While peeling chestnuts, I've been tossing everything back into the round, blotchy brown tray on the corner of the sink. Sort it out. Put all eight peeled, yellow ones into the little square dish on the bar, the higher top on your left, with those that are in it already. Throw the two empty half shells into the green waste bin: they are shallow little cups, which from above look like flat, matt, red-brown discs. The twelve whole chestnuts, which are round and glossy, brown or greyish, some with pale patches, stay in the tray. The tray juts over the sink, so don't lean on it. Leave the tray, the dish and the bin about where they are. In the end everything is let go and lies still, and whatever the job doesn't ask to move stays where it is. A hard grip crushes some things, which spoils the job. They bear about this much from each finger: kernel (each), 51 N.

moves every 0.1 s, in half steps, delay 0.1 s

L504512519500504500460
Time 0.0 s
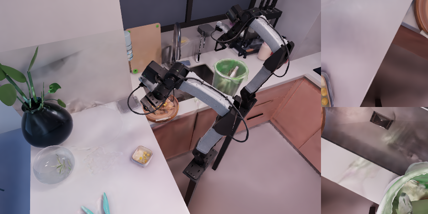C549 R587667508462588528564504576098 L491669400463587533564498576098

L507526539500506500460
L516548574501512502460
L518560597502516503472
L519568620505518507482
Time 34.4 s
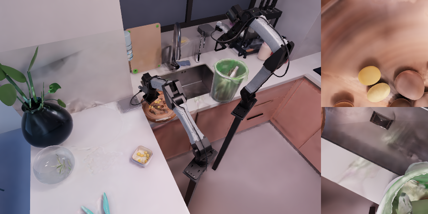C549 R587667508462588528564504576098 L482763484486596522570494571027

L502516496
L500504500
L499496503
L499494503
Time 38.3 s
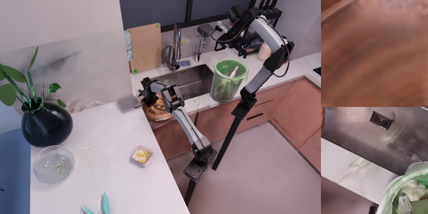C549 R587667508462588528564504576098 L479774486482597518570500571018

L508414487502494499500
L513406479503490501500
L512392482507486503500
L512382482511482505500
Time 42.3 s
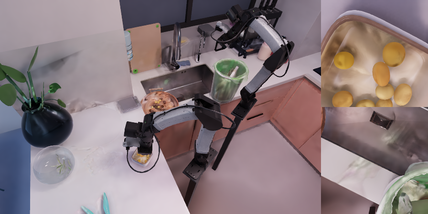C549 R587667508462588528564504576098 L478729368479598500498499600018

L497494499
hold
hold
hold
R481512494501492497460 L500512493
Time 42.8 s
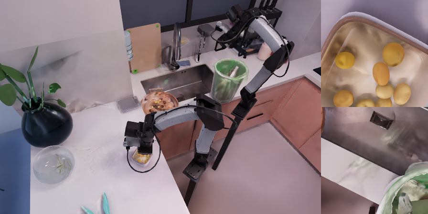C549 R587667508462588528564504576098 L477728368477597501497499600018

R463522489501482494460 L500524486
R430544480505466489460 L502536484
R407562476507456486476 L499540488
R383578473509444482486 L497538495
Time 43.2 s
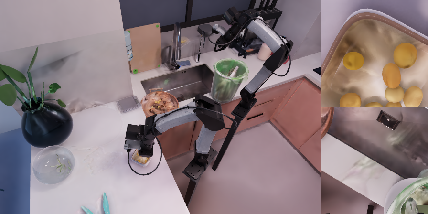C549 R581671505461589524556502583044 L478731366477597500496499600018

R369582475512438482500 L494536499
R363586477514434481500 L494528499501504497514
R362588478516432482500 L496518501501502497512
R363592477516430482500 L497498499501502497507
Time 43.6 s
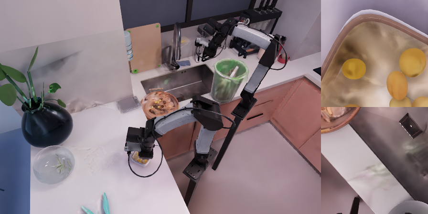C549 R561685499465593513525496597036 L478735366476597501496499600025

R367594475518428483500 L500482500
R367592475517426486500 L500458500
R368588476517426489500 L497434499
R371594477517424489500 L496420501
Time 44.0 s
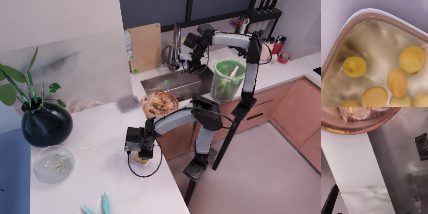C549 R542703493473596505488492599036 L478733366477597501496498600029

R377602475514424485500 L500422500
R387614476513422484500 L507438500
R395622474512422482500 L513450501500502493500
R411630476512422482500 L513458501500502493500
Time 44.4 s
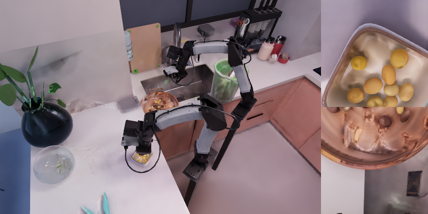C549 R522720490480598501453489587036 L476721366474597501496498600029

R420636479513422479500 L510460500
R440630483511428480500 L506464501
R454622485509432482500 L504468499
R479604487508448483500 L503472501
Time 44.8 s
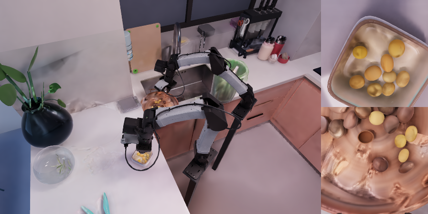C549 R508742488487599500425490565036 L477717366476597501496498600029

R489588491504462485500 L502472499
R499574491504476488500 L500478500
R497564492502484492500 L498482501
R502558492501490494500 L498486501
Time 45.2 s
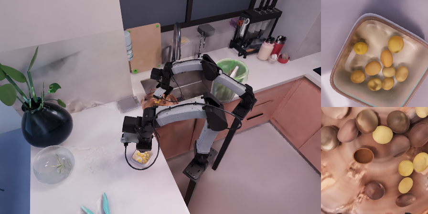C549 R505755488492600501414492551036 L477715366477597501496498600029

R500552490501492494500 L498486501
R502548492501494494500 L497486499
R508550490500494493500 L496486501
R509548489499496491500 L496488501
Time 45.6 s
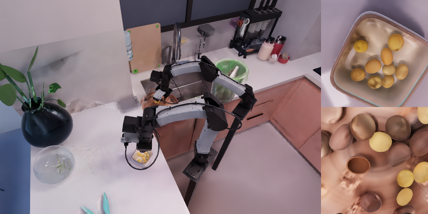C549 R503759488491600501414491549036 L477714366478597501496498600029

R509542489500496493500 L498492501
R512534489499496491500
R512528489500496493500
R514528488499496491500
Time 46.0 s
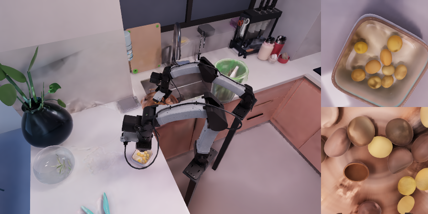C549 R503762488490600501413491549036 L477713366477597501497498600029

R514528488499496491500
R515528487499496491500
R515526487499496491500
R517524489499496491500
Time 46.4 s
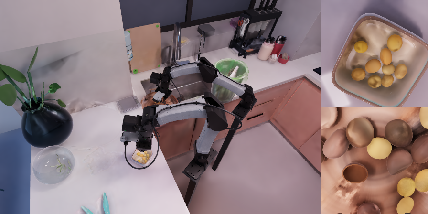C549 R503763488490600501413491549036 L477713366477597501497498600029

R513518491499496491500
R512510497498498494500
R509504499
R501494502
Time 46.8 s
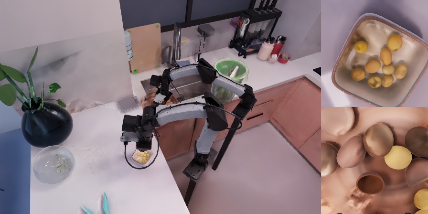C549 R505766486494600500412495547036 L477713366477597501497498600029

R498492501
R498492501
R497492502
R497492502
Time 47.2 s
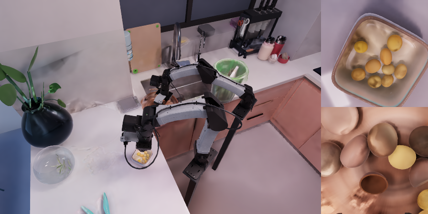C549 R505766486495600500412495547036 L477713366477597501497498600029

R495492503
R495492503
R495492503
R495492503
R494492502
R496494501
R497496499
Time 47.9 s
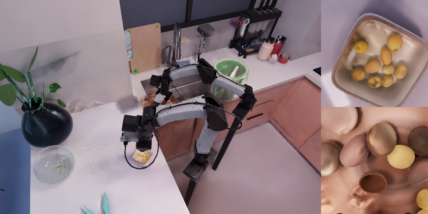C549 R505766486495600500412495547036 L477713366477597501497498600029

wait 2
R499512498
R498524497
R498540497
R498556497
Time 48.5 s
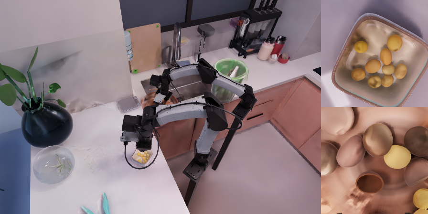C549 R504766487494600501412494547036 L477713366477597501497498600029

R501566494
R505576494
R507570495
R504558495
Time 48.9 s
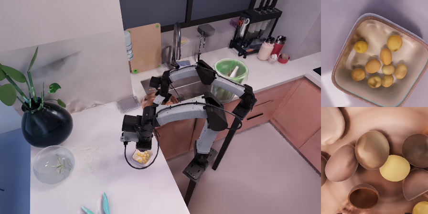C549 R504771487493600501412494547036 L477713366477597501497498600029

R499542496
R496532498
R496528498
R498528497
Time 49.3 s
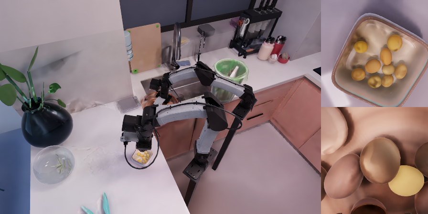C549 R504774487494600501412494547036 L477713366477597501497498600029

R502528496
R504528495
R504528495
R504528495
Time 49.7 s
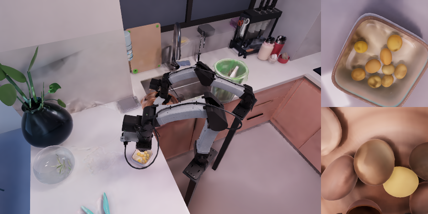C549 R503774487493600501412493547036 L477713366477597501497498600029

R504526495
R502516496
R498504497
R499504496
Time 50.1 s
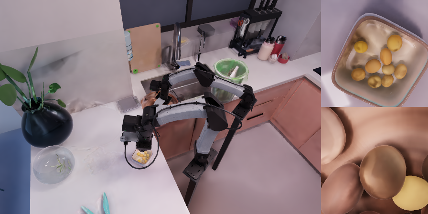C549 R504777487494600501412495547036 L477713366477597501497498600029

R501504497
R501504497
R501504497
R501504497
R501504497
R501504497
R501504497
R502504496
R502502496
R502504496
R503504498
R502504496
R503504498
R503502498
R503504498
R503500498
R503496498
R503496498
R501494497
R501496497500500500495
R499494498500500500495
R499494498500498500492
R498494501500500500492
R497494502501500502492
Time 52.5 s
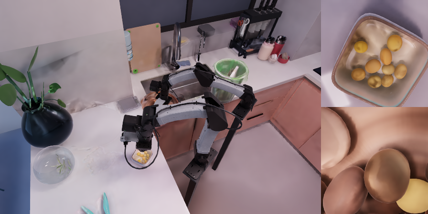C549 R504777486495600501412495547027 L477713366477597501497498600029

R496494505499500503492
R496494505499500503492
R497494507501500502492
R497480507501500502492
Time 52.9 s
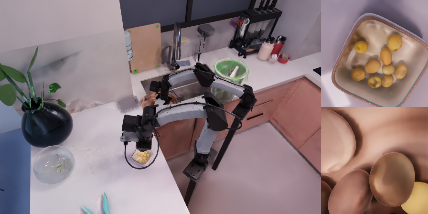C549 R504777485495600500412496547020 L477713366477597501497498600029

R495466506501500502495
R493436507501500502506
R488408508
R498382511501510504500
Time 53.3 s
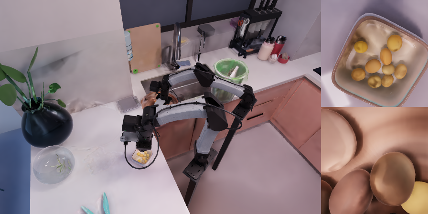C549 R505777485496600500412496547020 L477713366477597501497498600029

R507364517502522506500
R526362521500528507500
R534362528502532511500
R549358537503540512500
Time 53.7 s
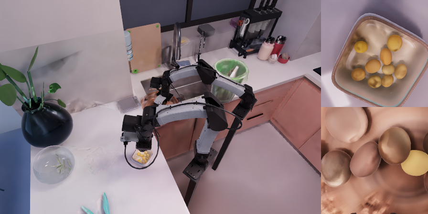C549 R508767485498600500415498553020 L477713366477597501497498600029

R556358544505546514500
R574344556506558515500
R584332564507566517500
R594322564508570519500
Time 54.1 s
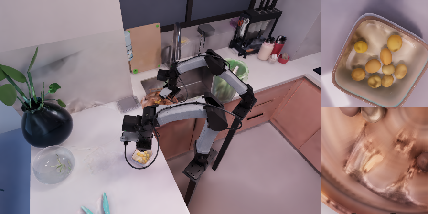C549 R520752487497600499429499570020 L477713366477597501497498600029

R599322563510572518500
R614330561507574514500
R626342557507574510500
R639356555505574507500
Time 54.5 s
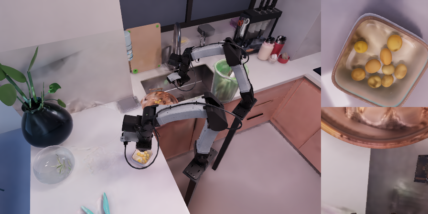C549 R534729494490599503457493590020 L477713366477597501497498600029

R648362554505574504500
R659374552505574504500
R666384549505574504500
R675402548502572503500
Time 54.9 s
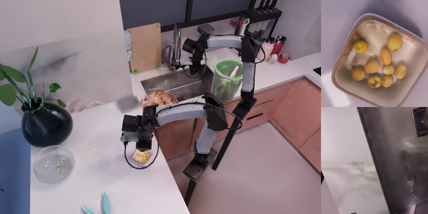C549 R554711503488599507492492599020 L477713366477597501497498600029

R680416547502570503500
R684442547502570503500
R683462542502568503500
R667476536502560503500
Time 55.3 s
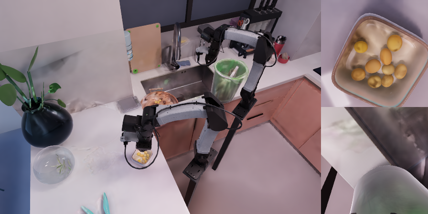C549 R580702512489599512530492595020 L477713366477597501497498600029

R650482531503554505500
R617492522505542507500
R596502517506534505500
R564510512508524504500
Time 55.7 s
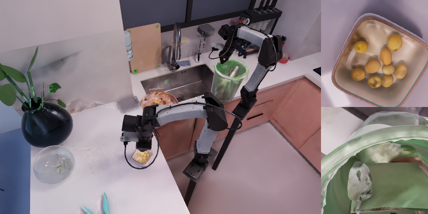C549 R604704518493599511559495581020 L477713366477597501497498600029

R542514512511514505500
R526514509512506504500
R518510509513502505500
R514500510515502504500
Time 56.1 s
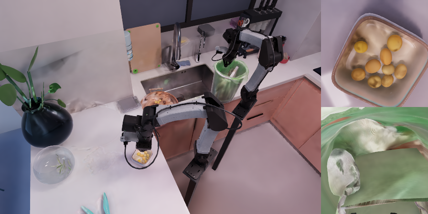C549 R610711518493599509566497575020 L477713366477597501497498600029

R511496512515500504500
R508490512514500503500
R508488509514500503500
R510484508513500501500
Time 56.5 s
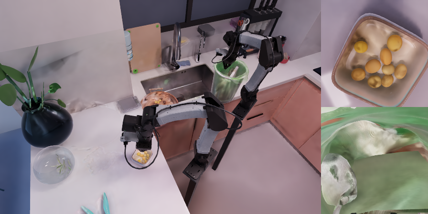C549 R610714518493599510566497575020 L477713366477597501497498600029

R511480505513500501500
R511476505511500502500
R511474505511500502500
R511474502510500500500
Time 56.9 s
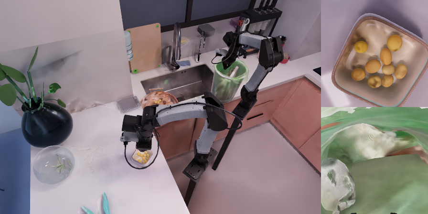C549 R610715519492599511566497575020 L477713366477597501497498600029

R511474502510500500500
R511478502510500500500
R508486502506500498500
R506496501
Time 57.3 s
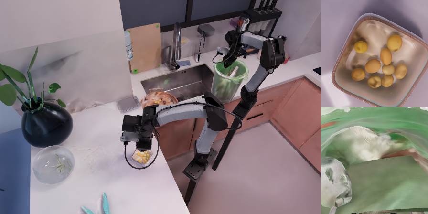C549 R611712519491598516566494575020 L477713366477597501497498600029

R504502499
hold
hold
hold
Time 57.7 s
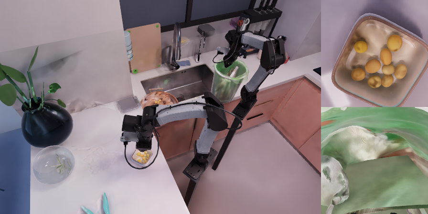C549 R611712520491598517566493575020 L477713366477597501497498600029

hold
hold
hold
R498502501498500501514
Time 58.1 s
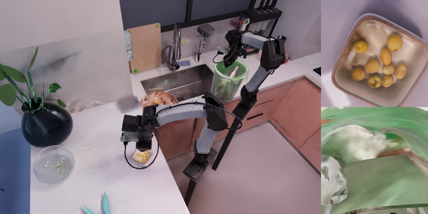C549 R611712520492598517566493575020 L477713366477597501497498600029

R498502501498500501512
R498488501498500501507
R498476501
R498458501
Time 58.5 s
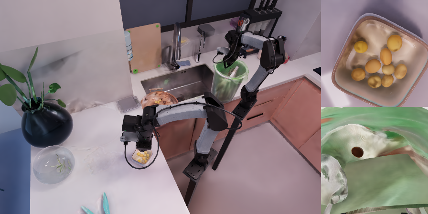C549 R611712519492598516566493575031 L477713366477597501497498600029

R497448502
R493442497
R490438492
R452448475495502503500
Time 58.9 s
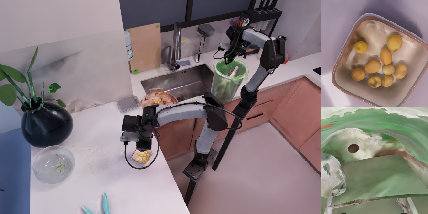C549 R611704521492598518566492575031 L477713366477597501497498600029

R413460458493504507500
R375480440490506510500
R361490438489512512500
R356498441489518512500
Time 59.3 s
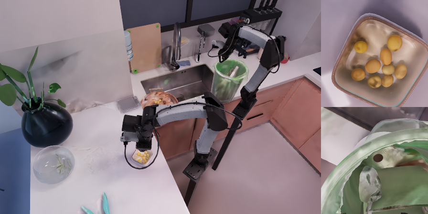C549 R596698515488598515562495578031 L477713366477597501497498600029

R354500445492522513500
R354512449493524514500
R353520450494524516500
R353536455494524519500
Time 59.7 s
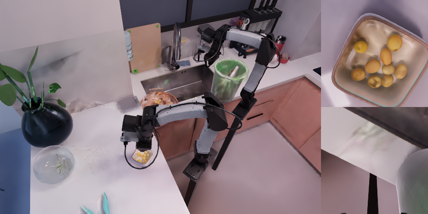C549 R573701503485599509563502577031 L477713366477597501497498600029

R348542458496524522500
R348554461497522524500
R343558462497520524500
R344566463498520526500
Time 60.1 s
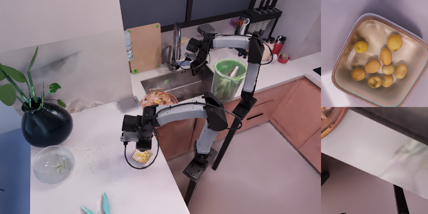C549 R552711494482598507567507573031 L477713366477597501497498600029

R344570463496518527500
R349576463496516527500
R347578464495516528500
R347580464495516528500
